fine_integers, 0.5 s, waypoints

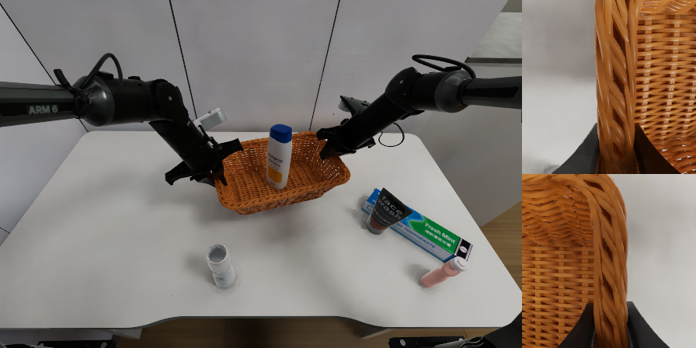R 419 -182 139, 20 43 -88, 24 -89 -38, 11. L 331 78 142, 5 -32 -95, 28 -90 32, 11. Camera 0 -4 552, 65 -2 -76, -1 -100 1
41919,-18170,13874,-26861,-2754,-3415,1109,33057,7823,14231,27815,4133,93,1074

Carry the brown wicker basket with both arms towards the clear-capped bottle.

42111,-11327,11682,-26712,-3173,-3852,56,32417,14513,11845,27481,4345,459,0
